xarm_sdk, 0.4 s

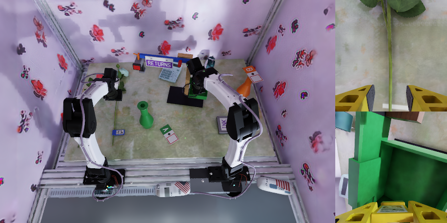R 430 -183 161, 51 -11 -85, -86 -6 -50, 30. L 434 290 67, 35 11 -93, 1 -99 -11, 33. Camera -188 -22 942, 51 1 -86, -2 -100 -2
right.set_servo_cartesian([429.7, -183.1, 161.3, -149.4, -7.4, -90.3])
right.set_gripper_position(270)
left.set_servo_cartesian([434.3, 289.8, 66.5, -173.3, -20.2, -1.9])
left.set_gripper_position(305)

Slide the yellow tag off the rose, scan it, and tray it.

right.set_servo_cartesian([431.8, -184.7, 149.4, -149.0, -7.6, -90.6])
right.set_gripper_position(165)
left.set_servo_cartesian([443.0, 292.0, 35.6, -172.8, -19.8, -2.1])
left.set_gripper_position(314)
